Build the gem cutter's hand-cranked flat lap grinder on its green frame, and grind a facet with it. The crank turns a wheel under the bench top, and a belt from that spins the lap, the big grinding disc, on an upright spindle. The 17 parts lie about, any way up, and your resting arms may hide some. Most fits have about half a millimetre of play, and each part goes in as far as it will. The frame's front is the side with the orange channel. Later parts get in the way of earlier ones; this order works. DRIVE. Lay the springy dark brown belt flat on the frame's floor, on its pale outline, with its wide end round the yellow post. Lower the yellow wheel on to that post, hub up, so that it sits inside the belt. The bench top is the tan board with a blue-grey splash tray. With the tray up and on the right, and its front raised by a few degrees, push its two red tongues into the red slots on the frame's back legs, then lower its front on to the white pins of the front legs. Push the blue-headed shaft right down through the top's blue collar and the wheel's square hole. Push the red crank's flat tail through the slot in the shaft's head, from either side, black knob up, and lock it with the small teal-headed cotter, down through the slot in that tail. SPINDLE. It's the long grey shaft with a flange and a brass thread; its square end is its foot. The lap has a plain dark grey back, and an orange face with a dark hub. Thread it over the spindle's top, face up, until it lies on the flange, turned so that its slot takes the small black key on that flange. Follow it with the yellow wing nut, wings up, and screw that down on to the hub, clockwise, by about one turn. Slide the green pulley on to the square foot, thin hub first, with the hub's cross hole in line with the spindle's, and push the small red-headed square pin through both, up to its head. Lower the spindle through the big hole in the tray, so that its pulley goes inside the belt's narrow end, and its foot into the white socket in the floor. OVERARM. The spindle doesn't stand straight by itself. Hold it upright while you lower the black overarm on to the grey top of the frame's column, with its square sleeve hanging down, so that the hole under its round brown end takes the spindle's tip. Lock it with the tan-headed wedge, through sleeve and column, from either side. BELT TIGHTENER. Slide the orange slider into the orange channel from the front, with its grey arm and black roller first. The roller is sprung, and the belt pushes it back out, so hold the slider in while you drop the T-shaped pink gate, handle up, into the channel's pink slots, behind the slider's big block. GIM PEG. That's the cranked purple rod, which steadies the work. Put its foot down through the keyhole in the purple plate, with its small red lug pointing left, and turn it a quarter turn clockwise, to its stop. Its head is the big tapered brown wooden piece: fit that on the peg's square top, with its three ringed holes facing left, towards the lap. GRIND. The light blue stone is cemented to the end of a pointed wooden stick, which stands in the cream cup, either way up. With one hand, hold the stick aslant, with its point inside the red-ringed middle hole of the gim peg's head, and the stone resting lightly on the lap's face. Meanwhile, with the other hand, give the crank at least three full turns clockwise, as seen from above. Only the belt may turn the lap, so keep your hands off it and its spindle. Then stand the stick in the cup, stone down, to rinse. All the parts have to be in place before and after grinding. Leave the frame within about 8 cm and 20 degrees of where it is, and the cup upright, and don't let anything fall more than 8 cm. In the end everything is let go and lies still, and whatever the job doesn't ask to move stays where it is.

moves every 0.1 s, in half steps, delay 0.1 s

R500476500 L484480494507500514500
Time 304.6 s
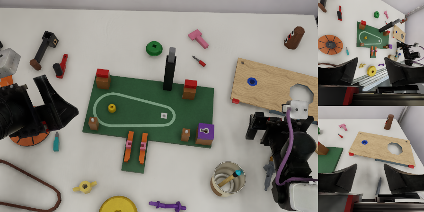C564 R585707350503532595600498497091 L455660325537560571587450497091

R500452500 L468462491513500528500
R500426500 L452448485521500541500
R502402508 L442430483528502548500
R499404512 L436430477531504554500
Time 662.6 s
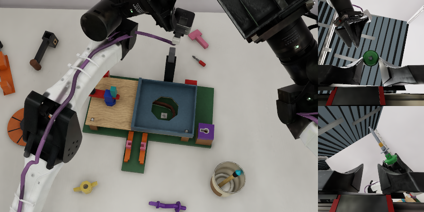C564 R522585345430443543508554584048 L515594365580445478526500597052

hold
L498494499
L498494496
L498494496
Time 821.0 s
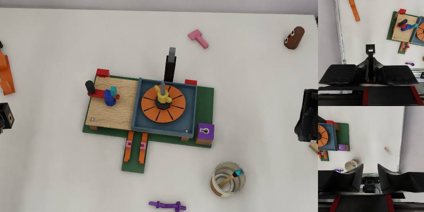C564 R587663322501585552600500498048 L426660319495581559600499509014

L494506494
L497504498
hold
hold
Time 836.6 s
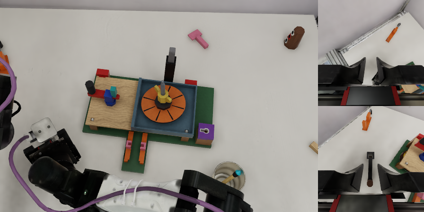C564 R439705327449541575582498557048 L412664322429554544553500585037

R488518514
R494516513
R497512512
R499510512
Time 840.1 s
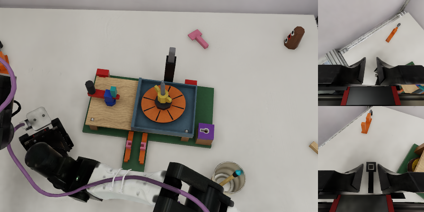C564 R432710337448539576582499557048 L412664322429554544553500585037

R503504499
R503504499
R503504499
R503504499
R503504499
R503504499
R503504499
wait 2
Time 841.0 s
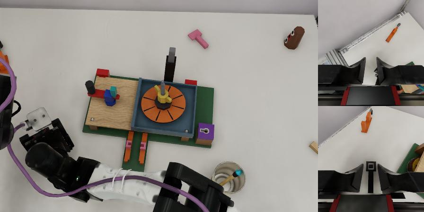C564 R433711337448540576582499557048 L412664322429554544553500585037

hold
hold
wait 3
R499496502502502501460
R499496502502502501460
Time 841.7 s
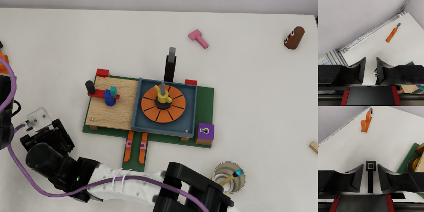C564 R433712337448540576582499557044 L412664322429554544553500585037

R499496502502502501461
R499496502502502501474
R499496502502502501473
R499496502502502501473
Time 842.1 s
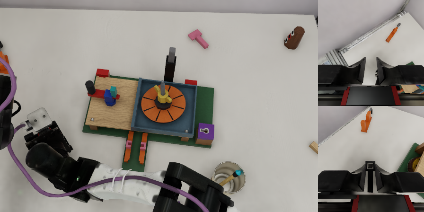C564 R433712337448540576582499557028 L412664322429554544553500585037

hold
R497496501
R498498499
R497498498
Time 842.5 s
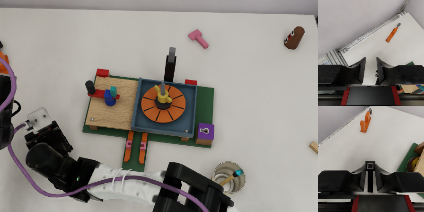C564 R433711337449540576583499556028 L412664322429554544553500585037

R498498499
hold
R504470493 L516494508508504496500
R513442484498502503490 L530488516516510494500
R514436483 L534486518517510492500
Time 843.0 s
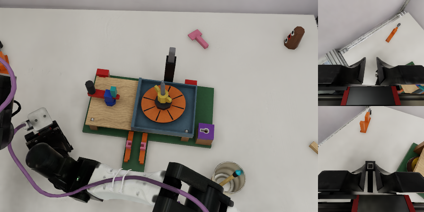C564 R433711337449539577583499556028 L413664322429554545553499585037

R533416476497508505490 L543486522522514488500
R546394463497510508490 L548484525526518483500
R555374453498512513490 L556484528528522480500
R542376458499510516490 L551486524524518482500
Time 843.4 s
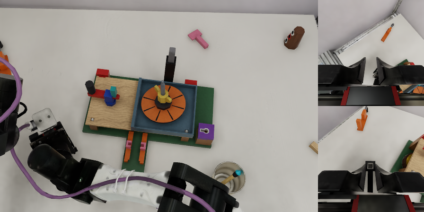C564 R438709335453542578585498553028 L417663325433553552558492581037

R546380461499512519490 L556486528522522481500
R558396464499514516490 L560488528521524480500
R576412462495516511490 L568490531523528477500
R564420468496514509490 L558486524521524480500
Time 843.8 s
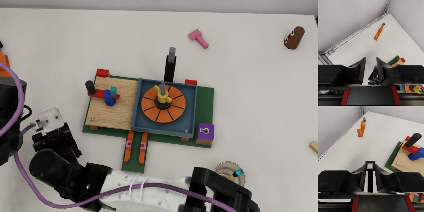C564 R446696330455539581588503547028 L424663328442552563564481574037

R566414470498514513490 L562484527521526480500
R573414470498516513490 L565484529518530481500
R590422466497518512490 L575486531519534479500
R574428472498514511490 L564486526516530484500
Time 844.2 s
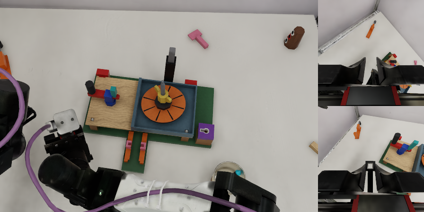C564 R453689327458537583590507542028 L430662331451551571568472567037

R577428475499514512490 L567482526516532484500
R585432477499516512490 L569478527517534485500
R600440476499518509490 L578478528518538483500
R584446479499516509490 L567480523516534487500
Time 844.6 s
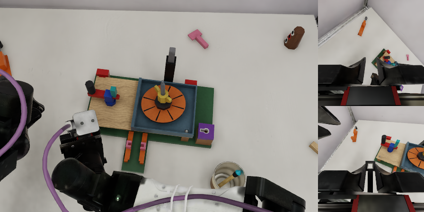C564 R464681324463536586593512535028 L438662334464549579574463556037

R584442486499518509490 L568476524516536487500
R589448492499518509490 L571474523516536487500
R605456493498520506490 L580474524519540486500
R594462496498518503490 L570476521518536488500
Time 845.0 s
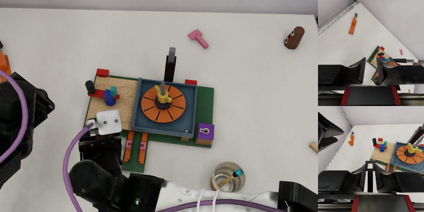C564 R474675323468534589595517527028 L445661337476547585578458545037

R593454504499520504490 L572476522517538489500
R595454513499522502490 L574472523517538489500
R608460522498526499490 L583470524519542489500
R596468518497522498490 L573478520516538491500
